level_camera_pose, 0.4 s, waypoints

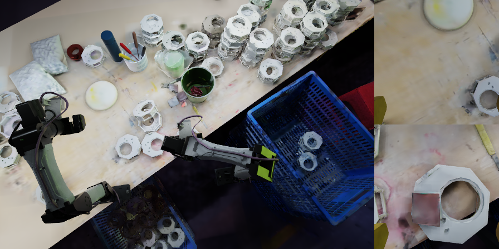R -11 1011 232, -5 87 49, 99 -1 12, 93. L -463 831 254, -8 89 46, 99 1 15, 94. Camera 1133, 0 96 28, 100 0 0
R497753308495587549599499512093 L384708313492589546599501515094

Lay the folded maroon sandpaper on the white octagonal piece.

R498750308495587549599499511094
